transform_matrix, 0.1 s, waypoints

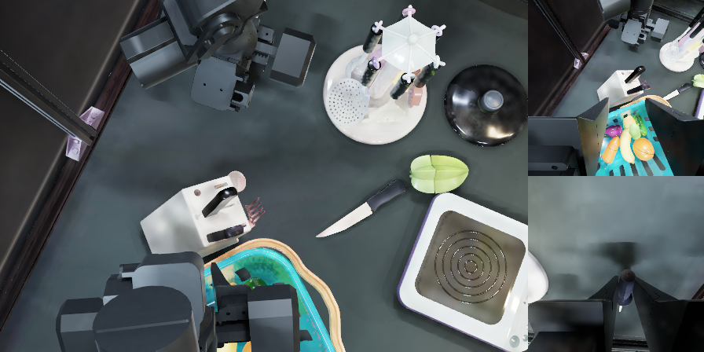R 276 -197 39, -1 -20 -98, 100 7 -2, 13. L 203 86 237, 27 -53 -80, -89 -45 0, 43. Camera 144 57 796, 5 -15 -99, -92 -38 1
right matrix: -0.072 0.997 -0.008 0.276 0.978 0.069 -0.198 -0.197 -0.197 -0.022 -0.980 0.039; gripper: 0.013
left matrix: 0.358 -0.895 0.268 0.203 -0.719 -0.447 -0.533 0.086 0.596 -0.002 -0.803 0.237; gripper: 0.043

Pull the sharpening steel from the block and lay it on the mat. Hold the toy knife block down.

right matrix: -0.063 0.998 -0.015 0.276 0.978 0.058 -0.201 -0.196 -0.200 -0.028 -0.979 0.032; gripper: 0.007
left matrix: 0.352 -0.896 0.270 0.203 -0.714 -0.444 -0.541 0.086 0.605 -0.003 -0.796 0.237; gripper: 0.042
